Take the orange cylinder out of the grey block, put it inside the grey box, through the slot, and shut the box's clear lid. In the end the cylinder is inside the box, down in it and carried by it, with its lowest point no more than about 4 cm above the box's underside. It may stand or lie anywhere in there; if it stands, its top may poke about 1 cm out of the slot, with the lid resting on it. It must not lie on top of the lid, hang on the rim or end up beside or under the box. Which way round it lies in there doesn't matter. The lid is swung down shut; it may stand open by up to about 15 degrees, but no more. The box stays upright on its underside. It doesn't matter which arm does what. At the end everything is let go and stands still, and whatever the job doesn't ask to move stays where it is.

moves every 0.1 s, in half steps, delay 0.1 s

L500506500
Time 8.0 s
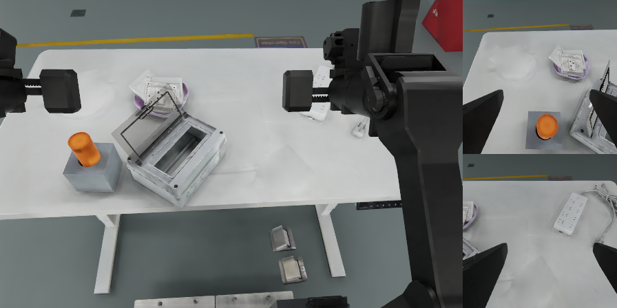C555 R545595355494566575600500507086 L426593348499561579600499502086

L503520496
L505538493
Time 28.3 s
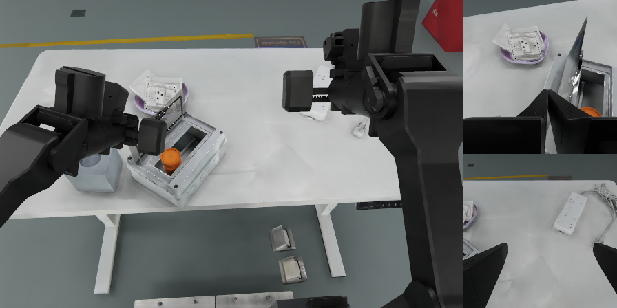C555 R545595355494566575600500507086 L458621352517563575598499479000

L518500487
L523502485
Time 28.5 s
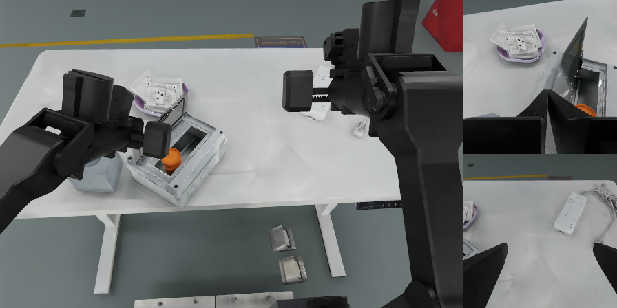C555 R545595355494566575600500507086 L460621351517564575598499479000

L520504487
L518506489
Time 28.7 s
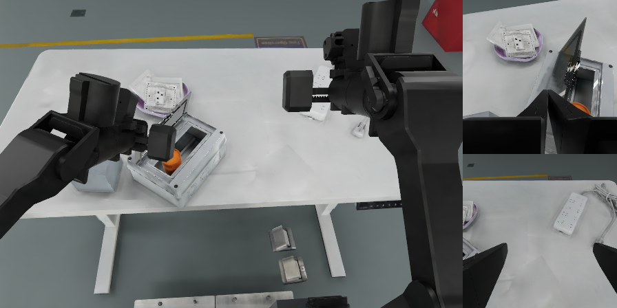C555 R545595355494566575600500507086 L462622349517564575598499479000

L521506485
L520506487
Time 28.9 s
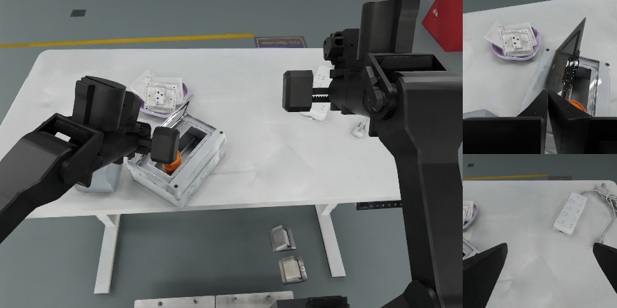C555 R545595355494566575600500507086 L464622348517564575598499479000

L518506489
L520510489
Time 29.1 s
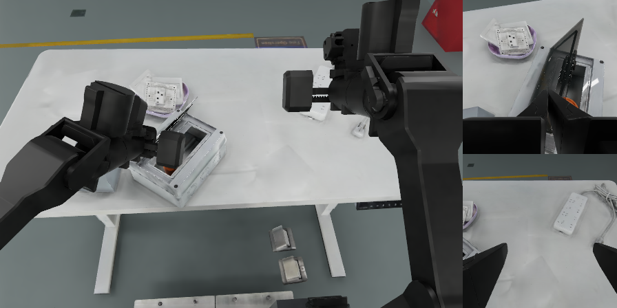C555 R545595355494566575600500507086 L466623347517564575598499479000

L518508489
L516512488
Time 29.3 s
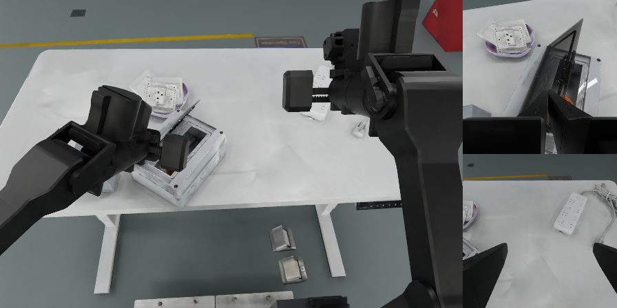C555 R545595355494566575600500507086 L468624346517564575598499479000

L516516488
L516514490
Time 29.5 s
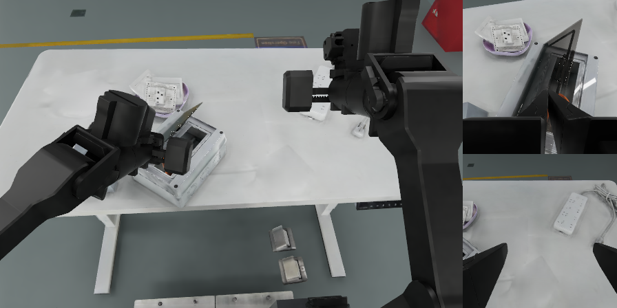C555 R545595355494566575600500507086 L470625345517564575598500479000

L514516490
L514518490
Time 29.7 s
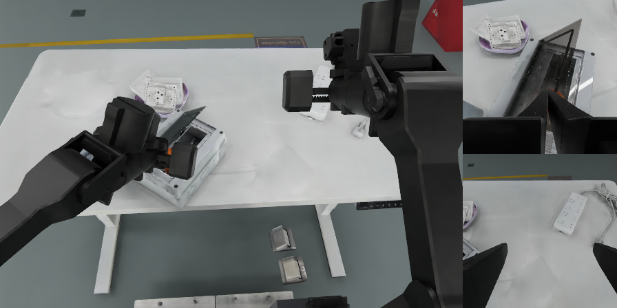C555 R545595355494566575600500507086 L471627343517564575598500479000

L513516492
L511518494
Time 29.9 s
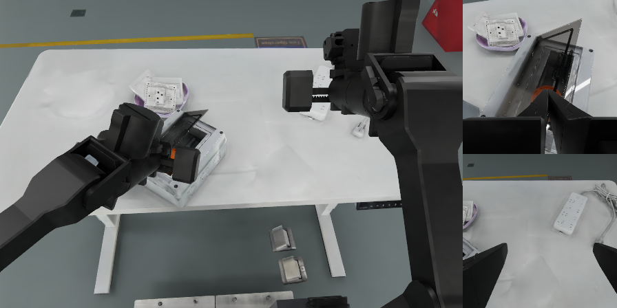C555 R545595355494566575600500507086 L473629342517564575598500479000

L511522492
L509520493
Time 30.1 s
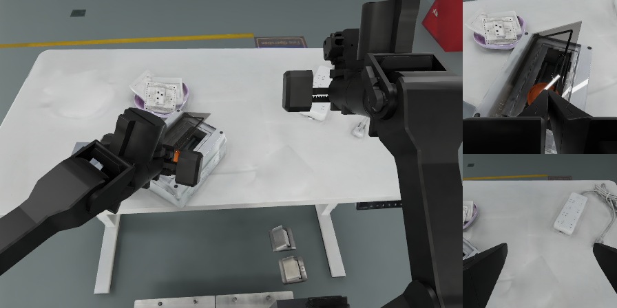C555 R545595355494566575600500507086 L474631342517564575598500479000

L507506497
hold
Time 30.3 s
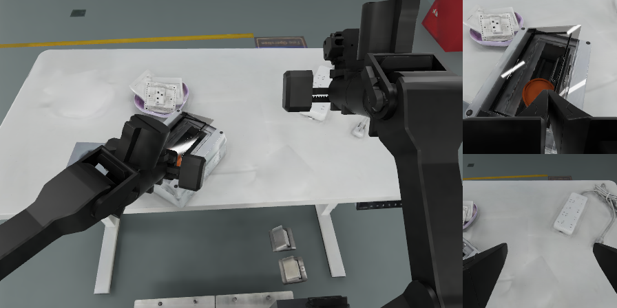C555 R545595355494566575600500507086 L475632341517564575598500479000

L500484498
L497474493
